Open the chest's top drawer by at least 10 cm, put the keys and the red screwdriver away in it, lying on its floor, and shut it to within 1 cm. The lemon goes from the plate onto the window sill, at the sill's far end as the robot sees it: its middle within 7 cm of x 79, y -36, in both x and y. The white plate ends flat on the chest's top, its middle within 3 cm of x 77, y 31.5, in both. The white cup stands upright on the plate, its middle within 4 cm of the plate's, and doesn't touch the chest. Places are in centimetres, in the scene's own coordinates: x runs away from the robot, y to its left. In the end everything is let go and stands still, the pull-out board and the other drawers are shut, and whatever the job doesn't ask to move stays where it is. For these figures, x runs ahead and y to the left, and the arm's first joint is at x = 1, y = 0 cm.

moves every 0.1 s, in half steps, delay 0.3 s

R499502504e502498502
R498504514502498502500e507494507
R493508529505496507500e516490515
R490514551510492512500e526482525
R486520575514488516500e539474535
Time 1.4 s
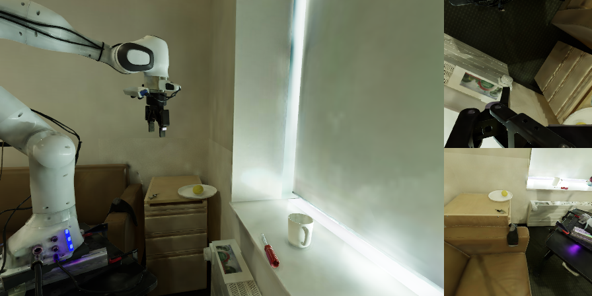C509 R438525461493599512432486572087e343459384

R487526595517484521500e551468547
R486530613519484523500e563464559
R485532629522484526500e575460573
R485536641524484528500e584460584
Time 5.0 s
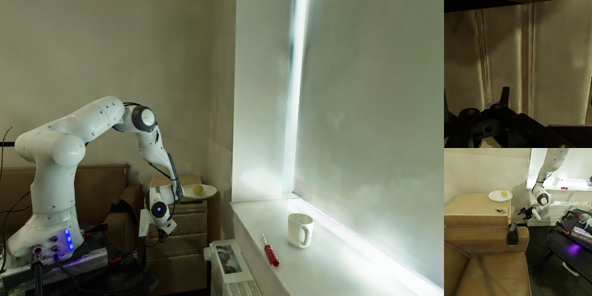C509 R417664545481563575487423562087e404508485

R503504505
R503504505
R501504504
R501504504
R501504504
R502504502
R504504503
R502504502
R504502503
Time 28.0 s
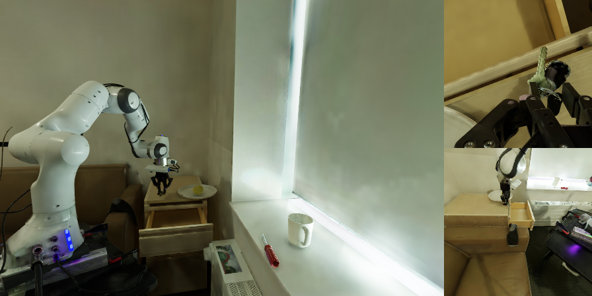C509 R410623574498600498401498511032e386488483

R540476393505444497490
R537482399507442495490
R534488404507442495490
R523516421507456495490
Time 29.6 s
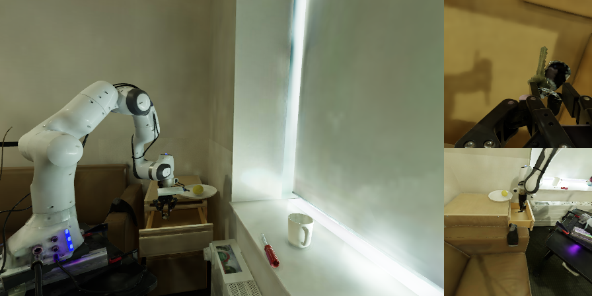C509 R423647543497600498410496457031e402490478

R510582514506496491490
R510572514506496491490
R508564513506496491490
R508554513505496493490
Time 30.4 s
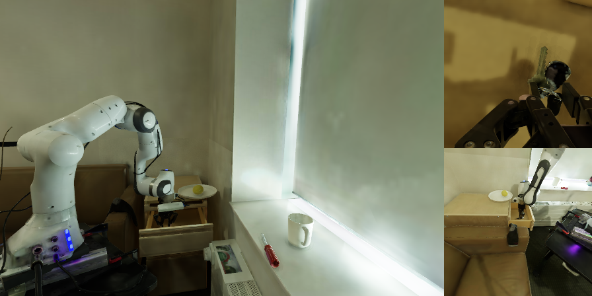C509 R422668543496600498410496456031e405507484

R507518509504496490490
R507516509503496492490
R507518509503496492490
R507518509505496493490
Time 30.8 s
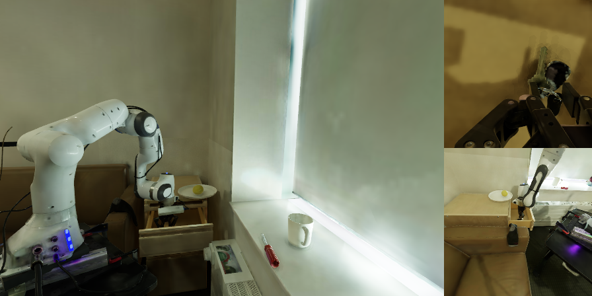C509 R423673543497600498410496456031e405512486

R507514507503496492490
R507508507505496493490
R507504507505496493490
R507500507505496493490
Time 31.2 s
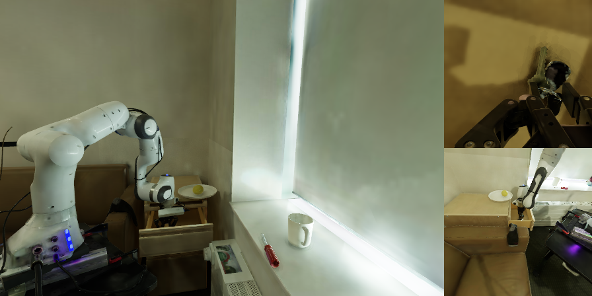C509 R423676543497600498410496456031e405514486

R507498507503496492490
R505498507503496492490
R505498505503496492490
R505498505503496492490
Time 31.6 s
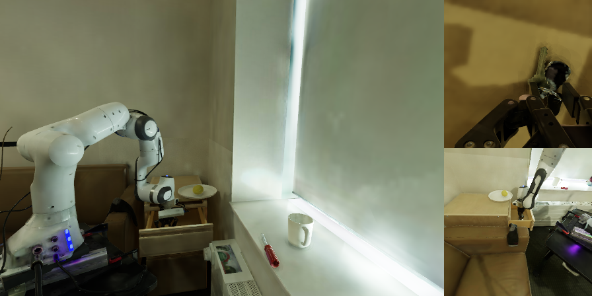C509 R423677543497600498410496456031e405516486

R505498505503496492490
R505498505503496492490
R505498505503496492490
R506498503503496492490
R504498503503498492490
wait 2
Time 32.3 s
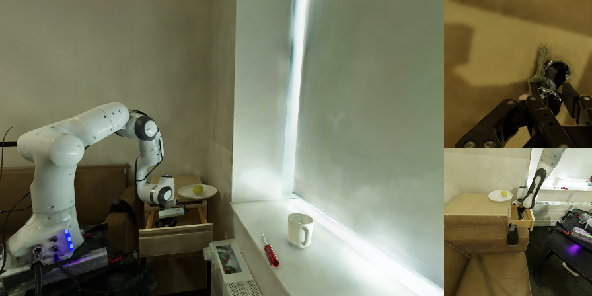C509 R423677544498600499411497455031e405516487

hold
hold
R498496498
R497496495
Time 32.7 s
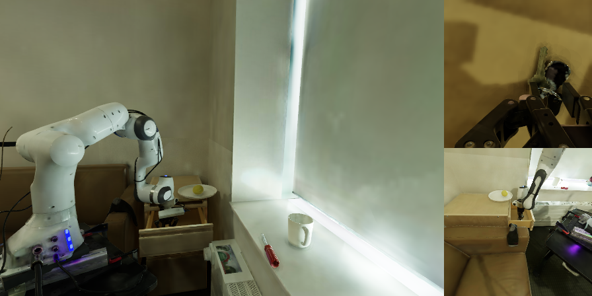C509 R424677544499600499411499454031e404516487

R497496495
R499496496
R499496496
R499496496
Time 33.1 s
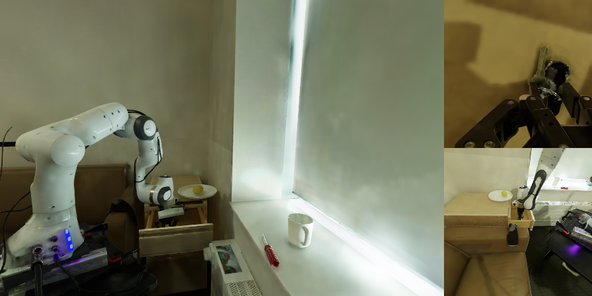C509 R424677545500600500411500455031e404516487

R499496496500500500518
R499496496500500500518
R499496496500500500518
R499496496500500502512
R498496498
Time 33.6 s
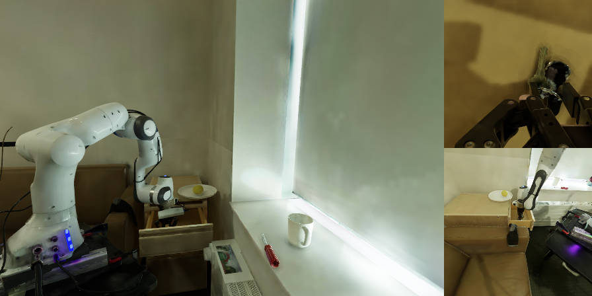C509 R424677545500600500411500455031e404516487

R498496498
R498496498
R498496498
R498496498
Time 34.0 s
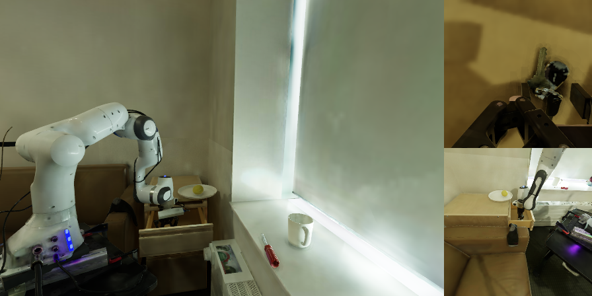C509 R424677544500600500411500455049e404515487

R498496498
R498496498
R498496498
R498452498
R498408500
R498366500
R497342495
R494332485
R491332478494498501500
R492334476494498501500
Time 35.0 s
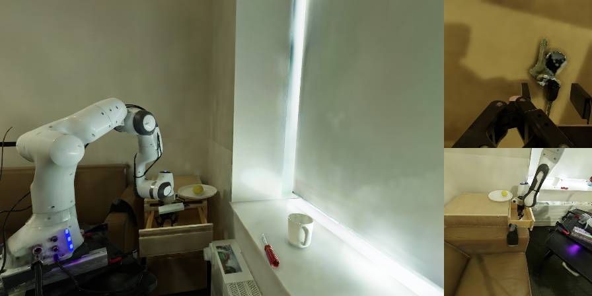C509 R424667546500600502411501455049e404508485

R490338476494498501500
R491344492
R492350509496498499500
R496382536504500488493
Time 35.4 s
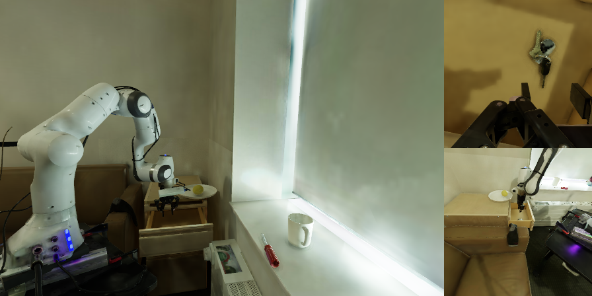C509 R425644547501600502411502455049e401490478

R497412558509500479493
R495448554508500477495
R495472568510500473494
R500482585513500472494
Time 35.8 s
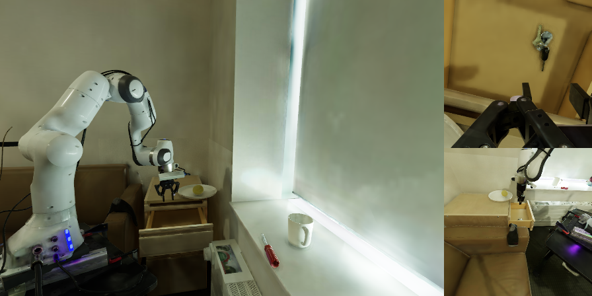C509 R425624550504600503411505455045e397477470

R508486599515500470500
R512488611517500470495
R513494618517500468495
R514498616515500470495
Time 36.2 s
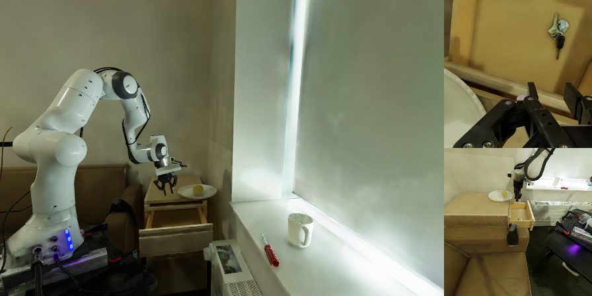C509 R424618558516598508413518455036e389475472

R513504595512500478500
R512506587511500480494
R514504579511500482494
R515502573511500482495
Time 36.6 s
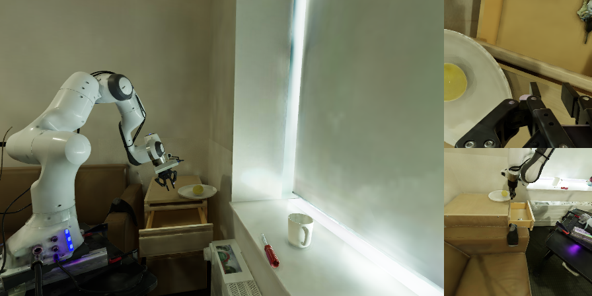C509 R425615570529594515416533457030e381478477

R509502568509500483500
R506502562508498485500
R505504556506498487500
R504504551506498489500
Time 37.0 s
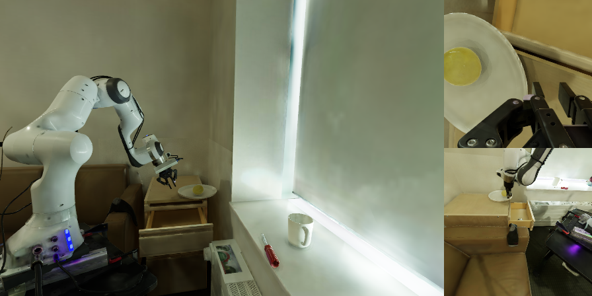C509 R426614577536592518418540458024e377482481

R504504549506498489500
R504502549506498489500
R503502545506498489500
R502502541506498491500
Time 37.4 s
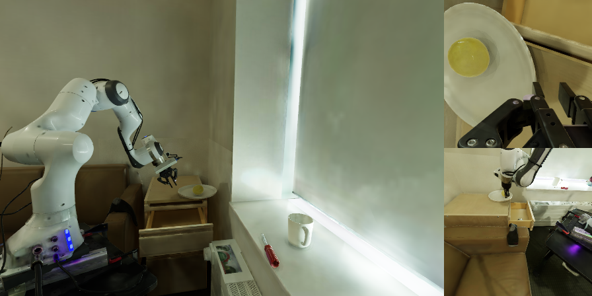C509 R427614582540589520420545459024e375484483

R501504535505498493500
R499504530503498494500
R500504526
R500504526
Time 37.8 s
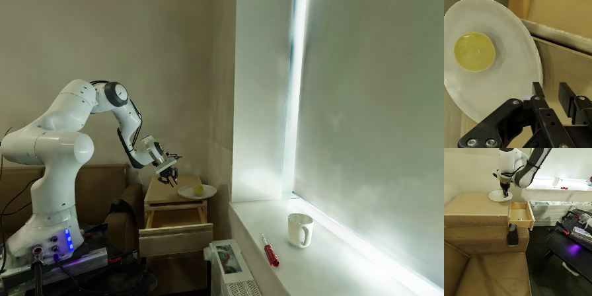C509 R427614585543588521422548460024e373486484

R500504526
R500504524
R500504524
R500504524
R500504524
R500504524
R498504522
R497504516
R499504508
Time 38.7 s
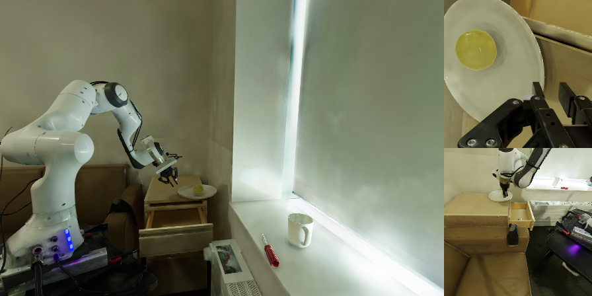C509 R427614586543587522422549460024e373487485

R502500502
hold
R503496496
R501498496
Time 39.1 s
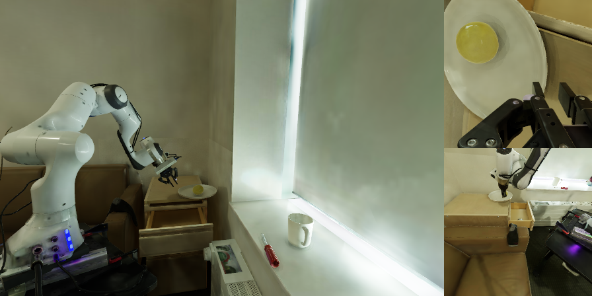C509 R427614589545586523424550459024e372489486

R501498494
R501498494
R501498494
R501498494
R499498494
R499498494
R508518503e505514509
R525562518e509558530
R540608531e517602547
R543620535e520616550
R531596531e518594537
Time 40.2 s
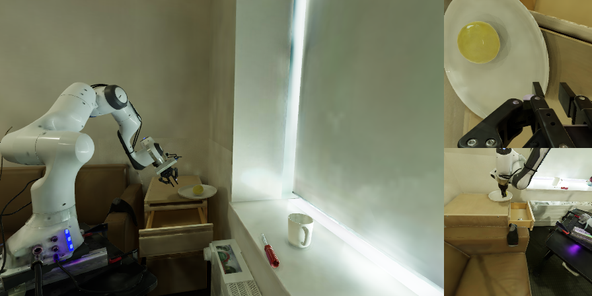C509 R428615589545586523424551460024e372491487

R522558526
R513522520
R507500517
R505500509
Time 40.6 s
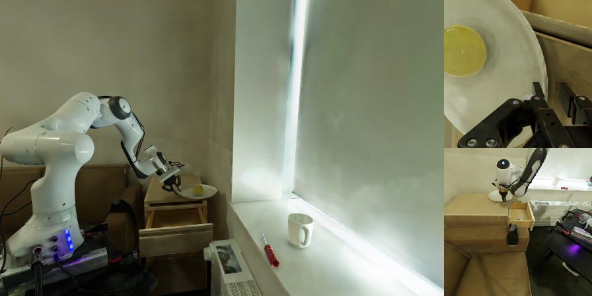C509 R432628591546586521423550461024e373501492

R503502505
R504504501
R504506501
R504506501
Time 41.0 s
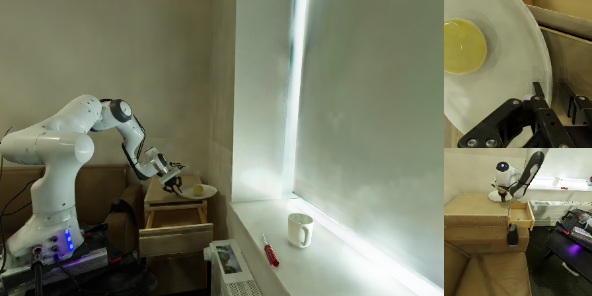C509 R433630593546586523424551461024e373505493

R504504501
R504504501
R504504501
R504504501
R504504501
R504504501
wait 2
R496502501
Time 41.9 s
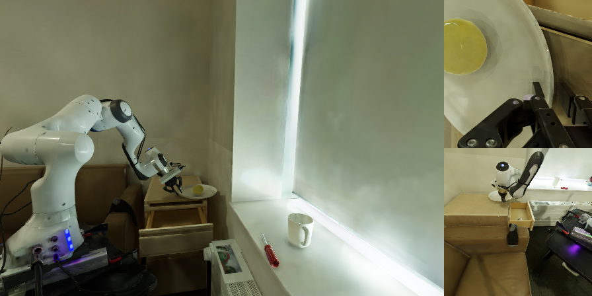C509 R433630593546586523424551460024e373505493

R496500501
hold
hold
hold
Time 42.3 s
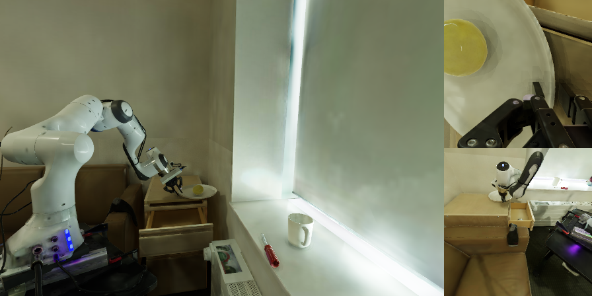C509 R434631593545587523423550460024e374505493

hold
R498500500500502500475
R498500500500502500475
R500500500500502500478
R500500498500500500487
R500500498500500500490
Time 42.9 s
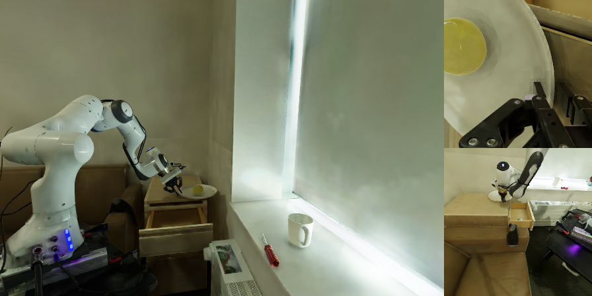C509 R433631593544587523423550460017e374505493

R500500498500500500490
R500500498500500500490
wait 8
R488498502500504500490
R474498508500506500490
R462496512500510500490
R451494516500512500490
R436494522500516500490
R427496525498518500490
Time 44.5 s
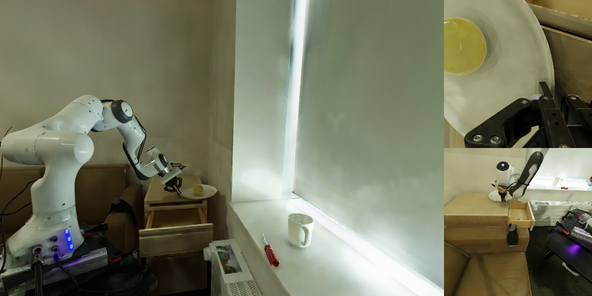C509 R433631594544587523423550460010e374505493

R423496528498520498490
R422496530498520498490
R424496530499520496490
R426496531499520496490
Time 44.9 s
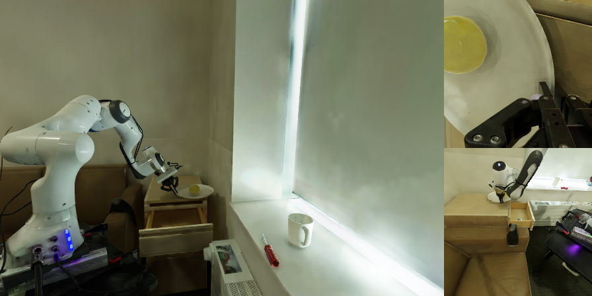C509 R426630596544587521421549464010e370506493

R428496531499520496490
R428494531501520496490
R428494531501518496490
R426494531501518496490
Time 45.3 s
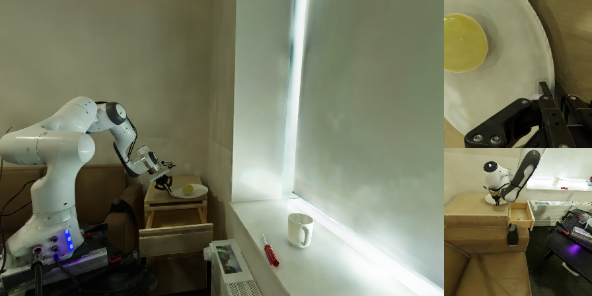C509 R415631600546587518418549469010e365508494

R426496529499518496490
R431496527498516498490
R444496523498514498490
R452496521500512498490
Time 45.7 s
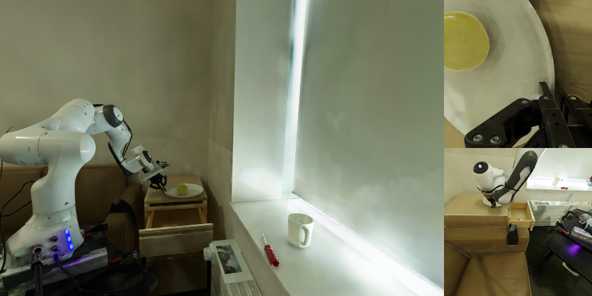C509 R406631603547587515417549474010e361511495

R459496516501510496490
R461496514499510496490
R462496512499510496490
R468496509499508496490
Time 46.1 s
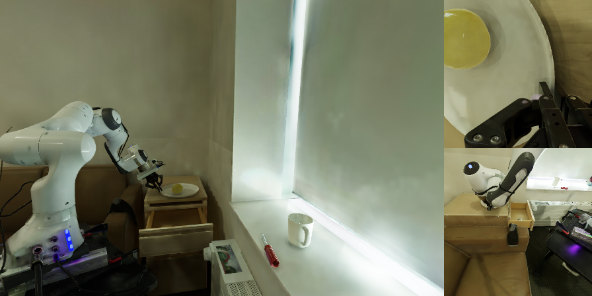C509 R399631606547587513416549478010e358514495

R468496507498506498490
R469496505498506498490
R467496503498506498490
R465496504498506498490
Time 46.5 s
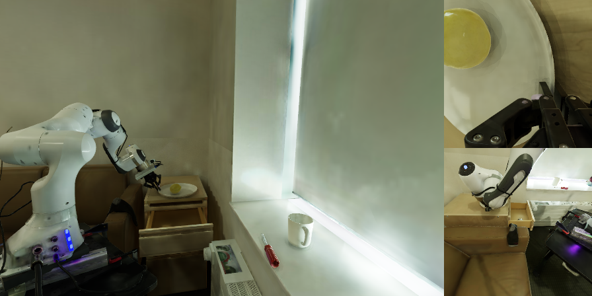C509 R396631607548587512415549479010e357516495

R467496503498506498490
R471496501498506498490
R478496498498506498490
R480496499498506498490
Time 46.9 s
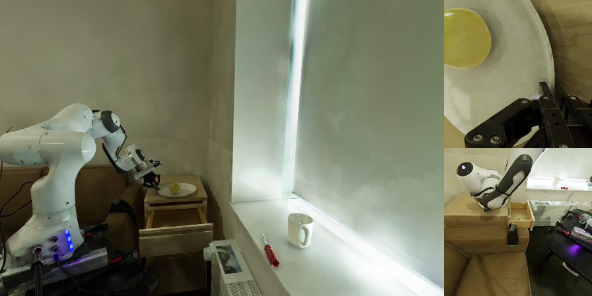C509 R394631608548587512415549480010e356517495

R482496497498506498490
R482496497498506498490
R482496497498506498490
R482496497498506498490
R482496497498506498490
R484496497
R490496498
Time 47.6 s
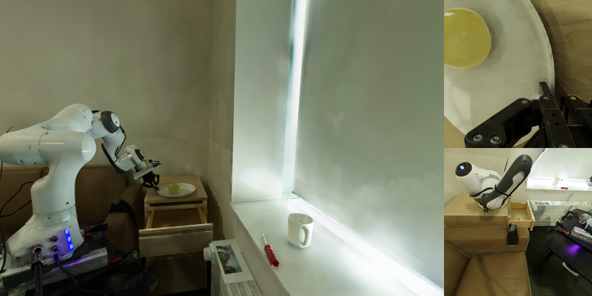C509 R393631608548587512415549480010e356517495

R498496500
R506496499
R508496499
R508496499
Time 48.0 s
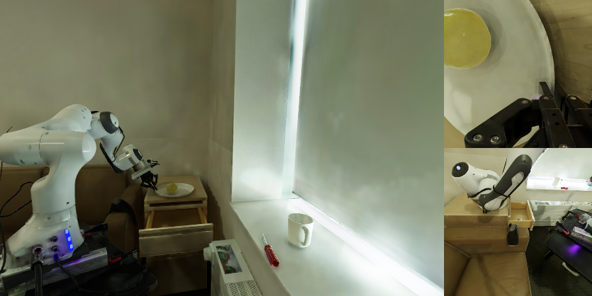C509 R390631608548587511415549481010e355518495

R508496499
R508496499
R508496499
R508496499
R508496499
R508496499
R508496499500500498514
R508496499500500498514
R506496501500500498514
R502498500500498500506
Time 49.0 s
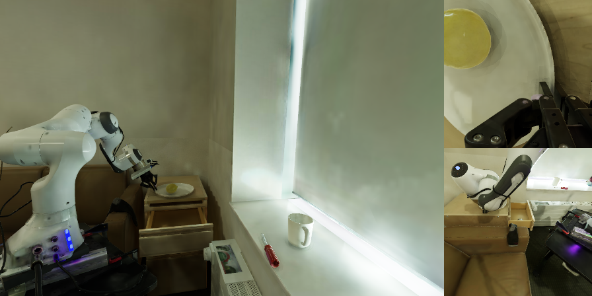C509 R390631608548587510415549482009e355518495

R496502499
R494504499
R494504499
R494504499
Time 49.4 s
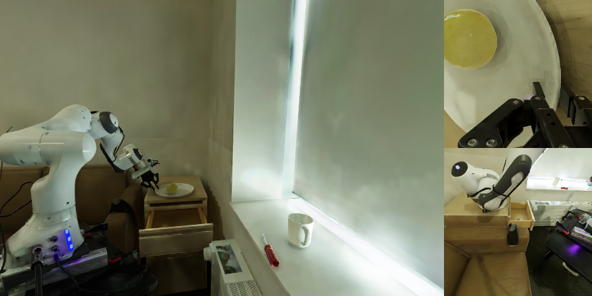C509 R391630608549586510415550482024e354518495

R494504499
R494504499
R496504497
R486486496
R477466494
R469436491500498500506
R464406486500500500506
R480386474499500504516
R498378463499500506511
R530404452505498519518
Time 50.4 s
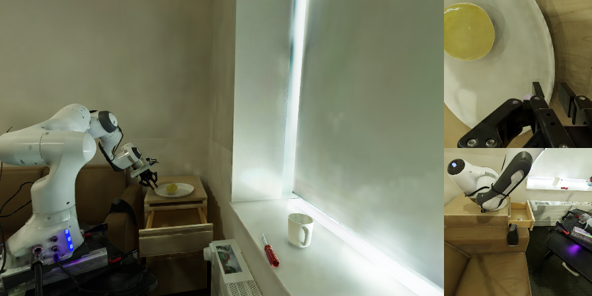C509 R388628609549586511416550481025e354517495

R554432444507494532510
R573464439512492540518
R581484438515490547510
R555490446512490536509
